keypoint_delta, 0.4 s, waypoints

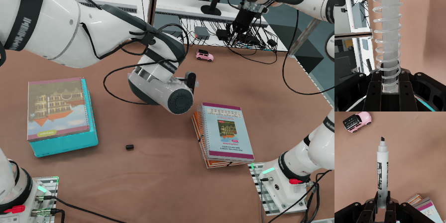R 440 566 926, -7 99 -9, 85 1 -52, 16. L 86 597 619, -5 60 80, 3 80 -59, 20. Camera 865, 15 78 61, 98 -18 0

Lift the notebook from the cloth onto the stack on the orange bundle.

R505500505519501495491500512 L503501502501483513502514490
